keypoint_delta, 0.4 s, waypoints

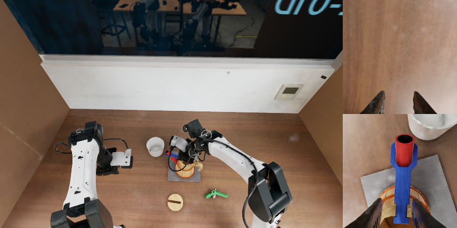R 46 754 396, -48 86 14, 34 4 94, 27. L -220 686 298, 21 98 2, 8 1 -100, 26. Camera 889, 1 75 66, 100 -1 0

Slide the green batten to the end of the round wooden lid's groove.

R501483501494498502495495511 L500500500501501496500501505
